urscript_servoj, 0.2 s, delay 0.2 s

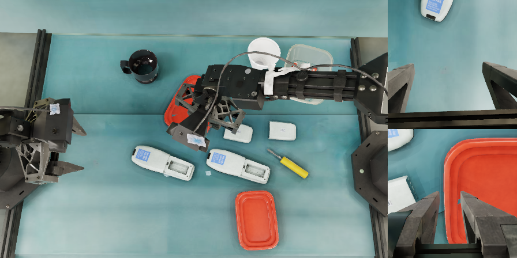R joints -15 27 0 3 63 -80, 113 -21 47, -5 2 -100, 45 89 0, 20. L joints 2 -44 56 0 50 0, 10 240 157, 2 -46 -89, -100 -4 0, 66. Camera -144 7 835, 29 1 -96, 2 -100 0
servoj([-0.2633, 0.4692, -0.0080, 0.0528, 1.0980, -1.3925]) # right
rq_move(178) # right
servoj([0.0310, -0.7651, 0.9848, 0.0080, 0.8686, -0.0074]) # left
rq_move(5) # left

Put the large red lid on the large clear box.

servoj([-0.2645, 0.4978, 0.0144, 0.0376, 1.0614, -1.3835]) # right
rq_move(175) # right
rq_move(2) # left
